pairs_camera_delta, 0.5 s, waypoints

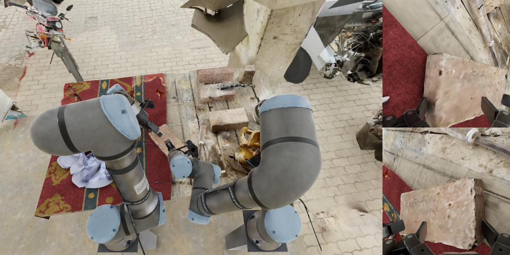R -90 124 1032, -18 -6 98, 46 88 13, 88. L -180 37 1089, 54 65 53, 59 16 -79, 88. Camera 990, 1 -54 -84

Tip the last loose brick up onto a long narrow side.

R: position x=+12 y=-25 z=-12 rotation rx=-11.5 ry=-12.0 rz=+7.7 grip=-1 | L: position x=+17 y=-20 z=-13 rotation rx=-12.0 ry=-11.4 rz=+7.2
